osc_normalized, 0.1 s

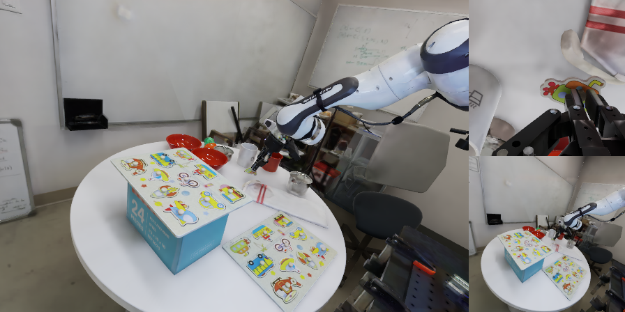R 706 -228 66, 27 19 -94, -60 80 -1, 12. Camera 254 499 485, 56 -72 -42, -69 -68 24

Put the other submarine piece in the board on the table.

[-0.057, 0.048, 0.032, -0.003, 0.000, -0.003, 0.99]
